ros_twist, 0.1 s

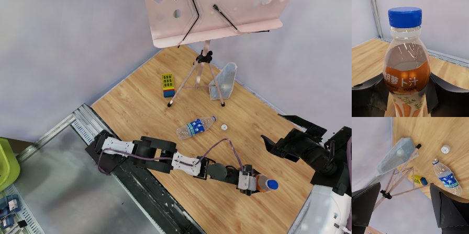R 492 -167 252, 54 37 -76, -75 -20 -63, 85. L 340 -284 133, 49 -84 22, -86 -51 0, 51. Camera 151 -2 750, 24 23 -94, 69 -73 0

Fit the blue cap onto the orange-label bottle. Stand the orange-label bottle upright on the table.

right_twist: {linear: {x: 0.000, y: 0.000, z: 0.000}, angular: {x: 0.00, y: 0.00, z: 0.00}}
right_gripper: {position: 0.086}
left_twist: {linear: {x: 0.000, y: 0.000, z: 0.000}, angular: {x: 0.00, y: 0.00, z: 0.00}}
left_gripper: {position: 0.012}
